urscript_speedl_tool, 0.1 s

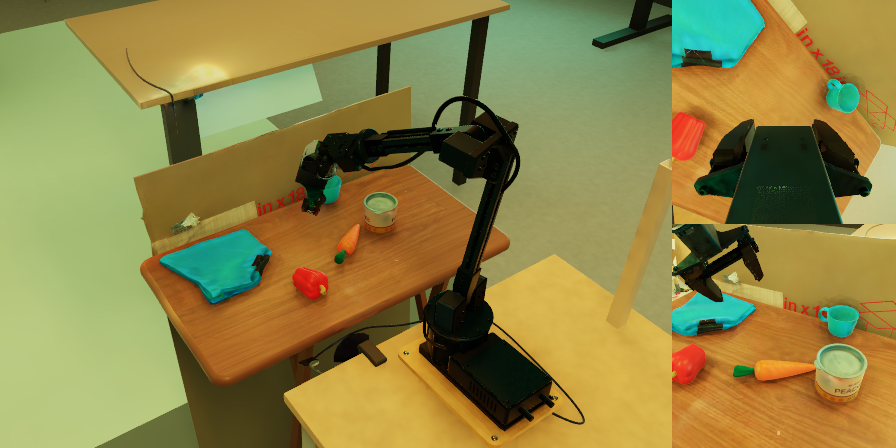R -34 681 964, -18 86 47, 24 -43 87, 55. Camera 818, 0 61 79, 100 0 0

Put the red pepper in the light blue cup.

speedl(in_tool([-0.006, -0.095, -0.047, -0.45, 0.17, -2.01]), a=5)
rq_move(1)
